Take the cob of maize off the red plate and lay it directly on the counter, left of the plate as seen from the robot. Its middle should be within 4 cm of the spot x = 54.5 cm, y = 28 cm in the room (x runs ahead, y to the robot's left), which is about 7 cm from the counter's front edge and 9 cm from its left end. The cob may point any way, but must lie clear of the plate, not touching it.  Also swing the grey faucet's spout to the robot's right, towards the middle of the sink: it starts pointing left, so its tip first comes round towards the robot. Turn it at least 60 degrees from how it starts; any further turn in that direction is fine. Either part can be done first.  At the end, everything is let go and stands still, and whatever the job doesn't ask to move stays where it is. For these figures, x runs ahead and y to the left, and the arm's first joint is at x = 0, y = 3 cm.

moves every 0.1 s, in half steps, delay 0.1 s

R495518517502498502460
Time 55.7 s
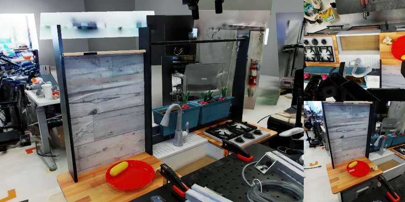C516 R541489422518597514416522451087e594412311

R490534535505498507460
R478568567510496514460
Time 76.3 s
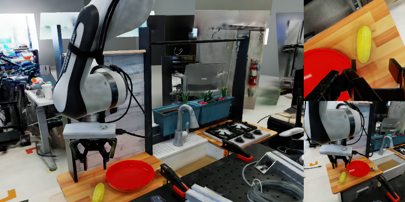C516 R456603405499600499401499490055e518455353

R507502497
hold
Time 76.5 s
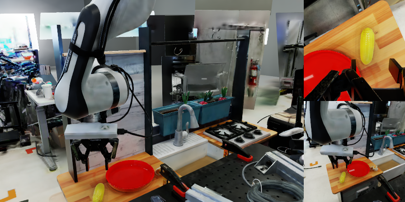C516 R457603405500600499401500490055e518454353

R496496501
R494496501
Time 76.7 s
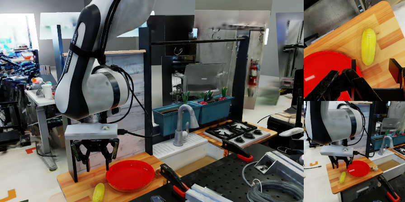C516 R458604404501600499400501491055e518454353

R494496501
R493498503
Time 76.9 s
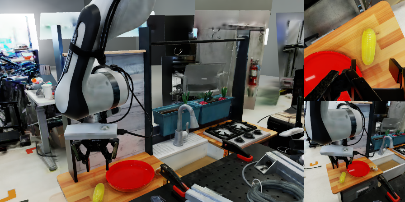C516 R458603404501600499400501491055e518454353

R495498503
R495500503
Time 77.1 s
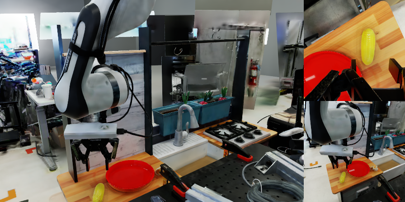C516 R457603404501600499400501491055e518454353

R496502501
hold
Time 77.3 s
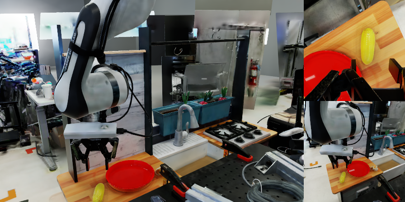C516 R457603405501600499400501491055e518454353

hold
hold
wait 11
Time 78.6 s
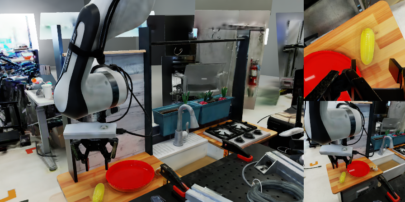C516 R457603405501600499400501491055e518454353

hold
hold
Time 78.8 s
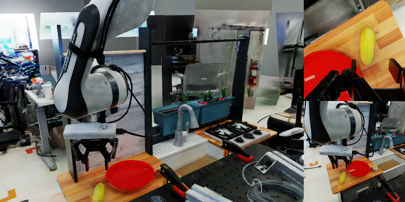C516 R457603405501600499400501491055e518454353

hold
hold
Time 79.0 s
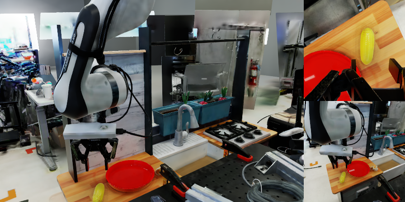C516 R457603405501600499400501491055e518454353

hold
hold
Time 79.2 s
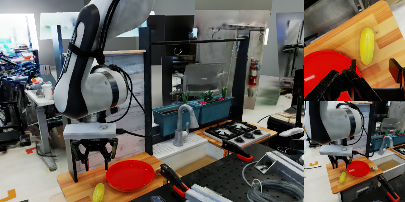C516 R457603405501600499400501491055e518454353

hold
hold
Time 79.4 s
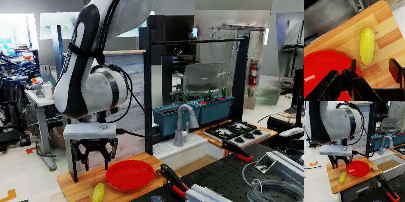C516 R457603405501600499400501491055e518454353

hold
hold
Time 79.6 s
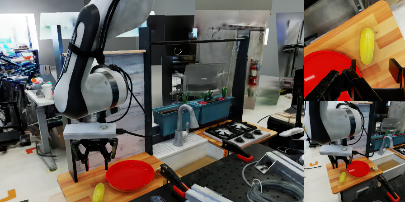C516 R457603405501600499400501491055e518454353

hold
hold
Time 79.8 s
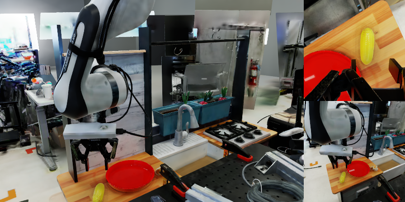C516 R457603405501600499400501491055e518454353

done
